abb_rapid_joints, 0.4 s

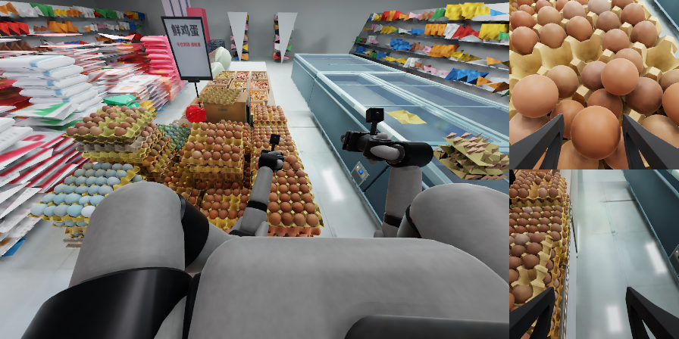R joints 7 21 27 -145 36 71 6, 546 -319 421, 91 -7 -41, -8 -100 0, 60. L joints 7 -17 -22 -104 -20 53 -2, 626 -33 253, 79 -22 -57, -27 -96 -1, 49. Torso joints 700. Base. Camera 62 62 738, 70 0 -72, 1 -100 1
T_ROB_R: MoveAbsJ [7.1,20.5,27.3,-145.1,36.1,71.0,6.1], vmax, fine, tool0;
T_ROB_R: g_MoveTo 59.8;
T_ROB_L: MoveAbsJ [6.9,-17.4,-22.0,-103.8,-20.0,53.4,-1.6], vmax, fine, tool0;
T_ROB_L: g_MoveTo 49.3;
Set_torso [699.9];
Set_base [0.0,0.0,0.0];

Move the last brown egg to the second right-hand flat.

T_ROB_R: g_MoveTo 59.7;
T_ROB_L: MoveAbsJ [7.2,-17.4,-23.3,-108.5,-20.0,58.2,-1.6], vmax, fine, tool0;
T_ROB_L: g_MoveTo 48.3;
Set_base [0.0,0.1,0.0];
